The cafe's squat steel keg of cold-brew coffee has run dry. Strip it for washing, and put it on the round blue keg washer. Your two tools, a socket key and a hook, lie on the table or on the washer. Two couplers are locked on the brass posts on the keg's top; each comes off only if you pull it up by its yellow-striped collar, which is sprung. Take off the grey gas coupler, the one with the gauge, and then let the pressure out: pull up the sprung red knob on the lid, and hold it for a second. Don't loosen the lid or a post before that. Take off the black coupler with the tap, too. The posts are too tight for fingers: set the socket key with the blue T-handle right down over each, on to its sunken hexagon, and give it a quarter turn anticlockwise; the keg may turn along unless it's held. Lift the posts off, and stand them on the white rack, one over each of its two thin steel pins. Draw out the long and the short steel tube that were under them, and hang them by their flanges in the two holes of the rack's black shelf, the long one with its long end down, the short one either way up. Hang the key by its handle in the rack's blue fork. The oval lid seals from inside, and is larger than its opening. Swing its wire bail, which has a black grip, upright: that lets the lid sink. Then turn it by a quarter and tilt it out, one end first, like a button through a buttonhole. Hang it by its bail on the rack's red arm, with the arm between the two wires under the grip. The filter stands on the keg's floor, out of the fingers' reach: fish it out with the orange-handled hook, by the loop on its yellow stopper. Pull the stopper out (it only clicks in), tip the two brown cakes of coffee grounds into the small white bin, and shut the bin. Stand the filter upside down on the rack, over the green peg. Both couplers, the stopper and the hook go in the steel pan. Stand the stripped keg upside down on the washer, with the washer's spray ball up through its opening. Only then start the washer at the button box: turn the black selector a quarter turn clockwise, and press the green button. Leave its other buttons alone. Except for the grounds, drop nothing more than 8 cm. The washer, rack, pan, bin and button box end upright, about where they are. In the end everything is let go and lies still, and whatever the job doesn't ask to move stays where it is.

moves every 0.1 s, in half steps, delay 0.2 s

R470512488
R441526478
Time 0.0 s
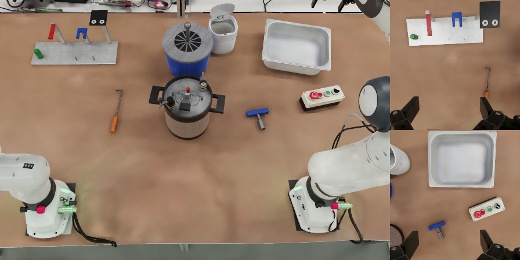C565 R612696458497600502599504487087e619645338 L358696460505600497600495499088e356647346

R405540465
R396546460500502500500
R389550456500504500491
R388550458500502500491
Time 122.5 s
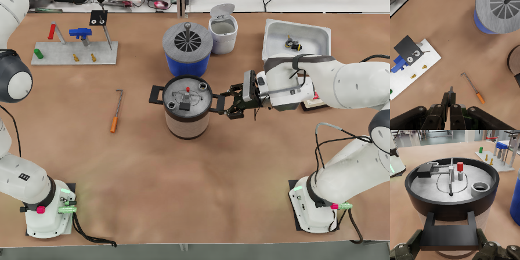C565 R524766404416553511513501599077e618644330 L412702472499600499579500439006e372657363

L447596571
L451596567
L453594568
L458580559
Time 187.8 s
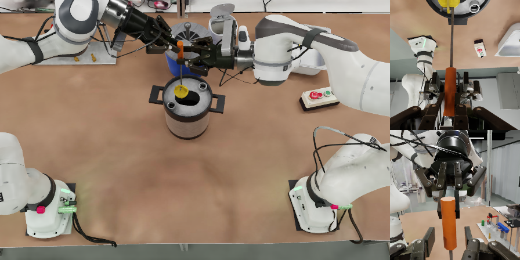C565 R486695408402515513514501599036e625644321 L488686406584552487514502599018e353643327

R500500500502500501473
R500500500500500500481
R500500500500500500481
R499500502500500500481
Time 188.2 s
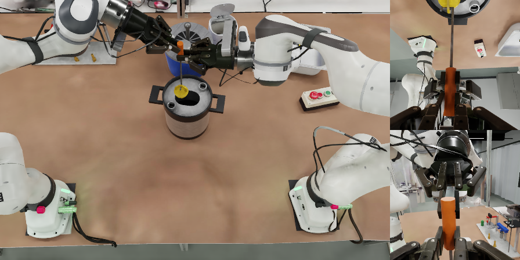C565 R486695408402514514514500599019e625644321 L488686406584552487514502599018e353643327

L500500500499500502533
L500500500499500502533
L500500500500500500532
L500504500502500501523
L500504500500500500513
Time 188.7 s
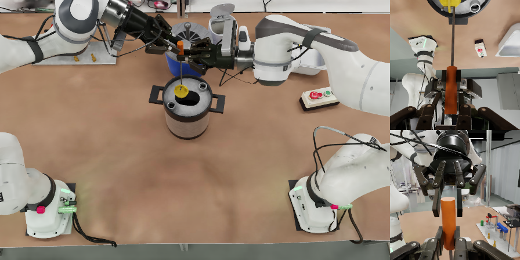C565 R486695408402515514514500599019e625644321 L488686406584553486515502599037e353643327

hold
hold
hold
hold
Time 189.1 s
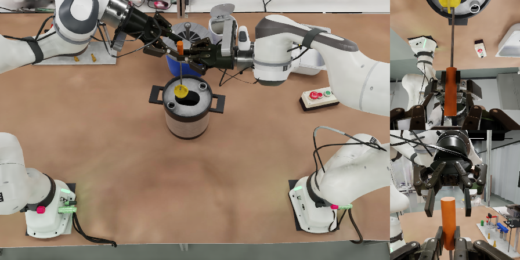C565 R486695408402514514514500599019e625644321 L488686406584553487514502599050e352643327

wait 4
L475484504
L448466507
L434474523508512507500
L442498534516522513500
R529502521499500493490 L487542557525534521500
R559504542498500487490 L515564563531542522500
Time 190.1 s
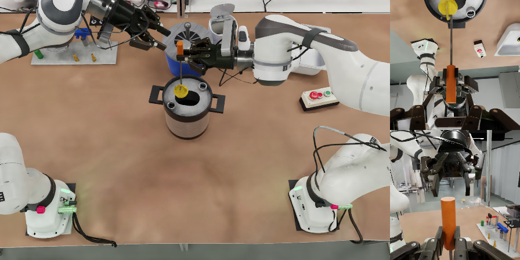C565 R486695408402514514514500599019e625644320 L476683411581556483522497597050e353644329

R587502562496502482490 L525576566530546524506
R593504559496500479490 L518570567530544524506
R593508563497500477490 L511564566533544523517
R593504563496498479490 L513566567533544523513
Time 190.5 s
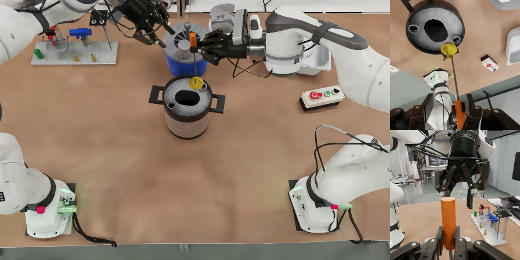C565 R501696420405527515515500599019e628644319 L480699424563573475554481582057e373648340

R592500565496500479490 L516572566532544525519
R592498565496500479490 L515570568532544525510
R588498568496500479490 L514566565532544525509
R590500569496500479490 L513566567531544522500
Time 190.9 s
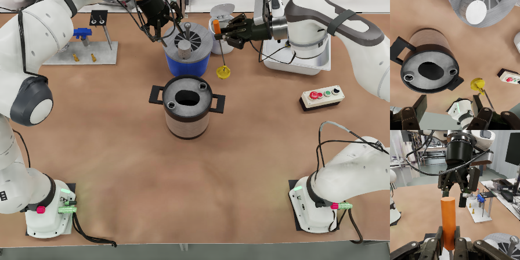C565 R521696434410541514516500599019e629644320 L483715438541588478581475553078e392658351

R589498570496500479490 L515568568531544522500
R588496568496500479490 L515568568533542523500
R590500569494500478490 L514566565533542523500
R590504569496500479490 L517564564531540522500
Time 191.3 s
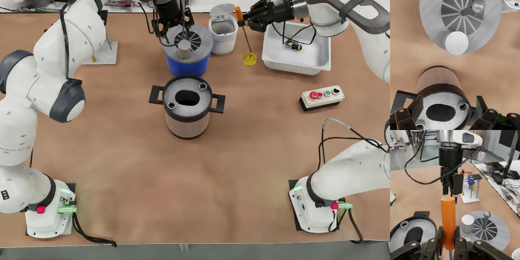C565 R541697449417555513516500599019e626644325 L486730452520598490597482517079e404672360

R588510568496500479490 L512556557526534519500
R588512568496500479490 L510548552523530515500
R588520568496500479490 L505530537518522512500
R585526568496500479490 L502524529515516511500
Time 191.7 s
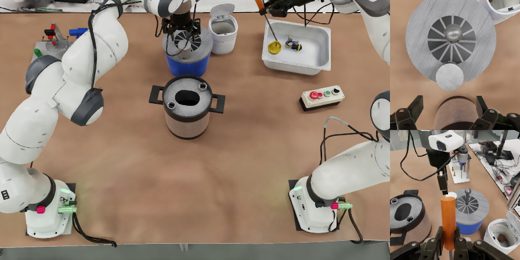C565 R561699464427568512516500599019e623645336 L489743464506600507599495487079e412682364

R579544563497500480490 L503510515507508504500
R574554560496498482490 L501502507
R566570553496500486490 L496494503
R561578550498500487490 L497496501
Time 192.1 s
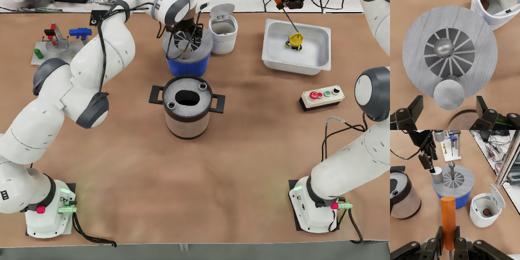C565 R579709477438578510517501599019e619648350 L490747467503599512598500479079e414685365

R555584545500500488490
R554586546500500488490
R554586546498500487490
R554588546498500487490
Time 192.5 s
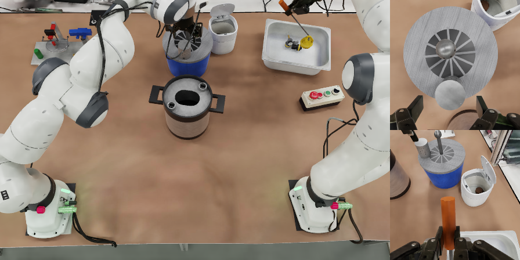C565 R592727487445583508517501599019e617653362 L489746467503599512598500479079e413685365

R547578542500500488490
R545570539500500491490
R534552530499500493490
R526540524499500493490
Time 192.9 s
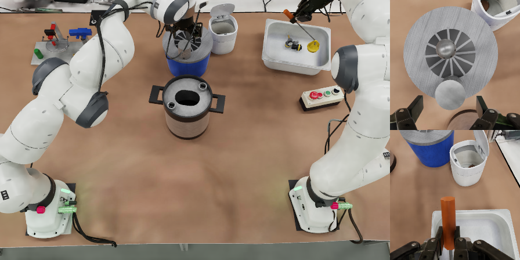C565 R604745495453588507517501599018e615660373 L489746467503599512598500480079e413685365

R511516513
R502500505
R497494501
R497496501
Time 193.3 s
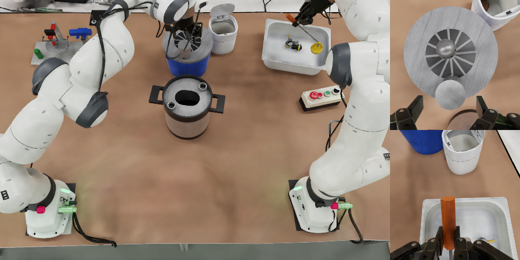C565 R607751498456589506517501599018e615663378 L489746467503599512598500480079e413685365

hold
R497498501
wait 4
R501528498500500496490 L500518500
R503556499499500490490 L500536500
R503576499498500487490 L501548503
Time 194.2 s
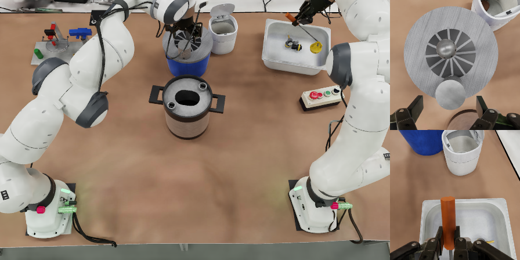C565 R607752498456590507517501599018e615664378 L489747467503599512598500480079e414685364

R503574504498500487490 L502546501
R504568500500500488490 L500536500
R504568500500500488490 L502532501
R503570499498500487490 L502516501
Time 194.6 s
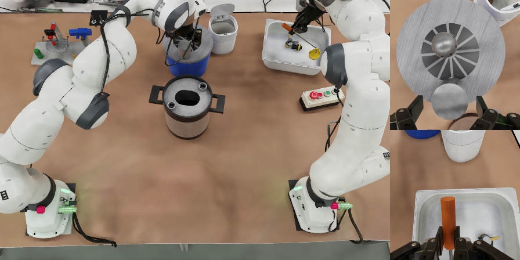C565 R608767498464593505517501599018e612667381 L489757467502599512598500480079e414685363

R503570502498500487490 L502504501
R503560504497500485490 L502498501500500500460
R501552503497500485490 L502498501500500500460
R496544503496500479490 L502500501500500500460
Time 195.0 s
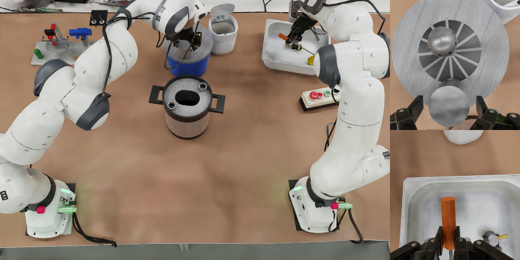C565 R608782497473596504517501599018e609671385 L489759467502599512598500480075e415685363

R498542503495500476490 L501500503502500501460
R496544503496500475490 L501500503500500500460
R498544503498500476490 L501500503500500500460
R501542503498500476490 L500500500500500500460
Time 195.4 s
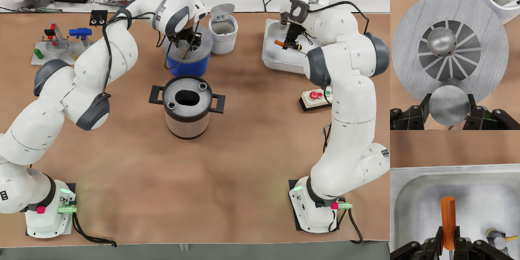C565 R607791498488599500517502599018e603676388 L489758467502599513598500480055e415685363

R500538504497500477490
R501536503496500479490
R505534503496502479490
R503534502497502480490
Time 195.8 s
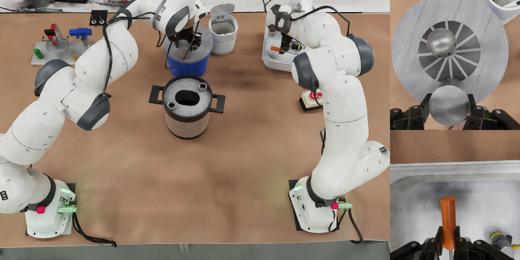C565 R606800498504600498517501598018e597682390 L489758467502599512598500480055e415686363

R503532502497500480490
R503532502496500482490
R505532503496500482490
R503516502497500489490
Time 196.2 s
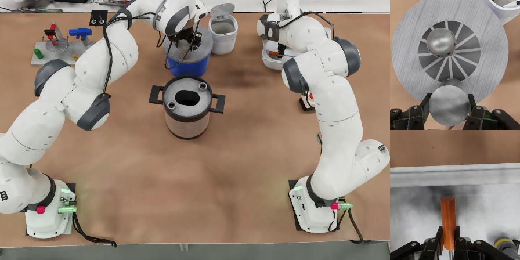C565 R607807498518598496518501598018e592688392 L489758467502599513598500480055e415685363

hold
R502494501500500500517
R503498499500500500517
R501502498500498500517
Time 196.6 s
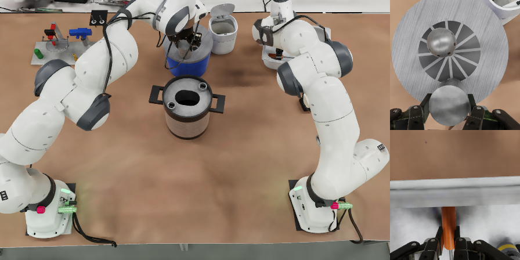C565 R607809498522597495518501598018e590691393 L489758467502599513598500480055e415685363

R500500500500500500510
hold
hold
hold
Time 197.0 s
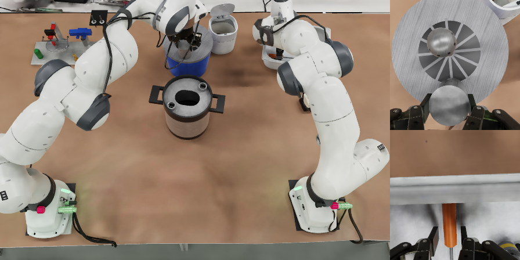C565 R607809498522597495518501598035e590690392 L489758467502599513598500480055e415685363

R500464500 L497470501
R500430500 L497438501
R497384498 L467410498500490500490
R496370495 L438412495500480500490
R460382505506516501500 L411420491500474500490
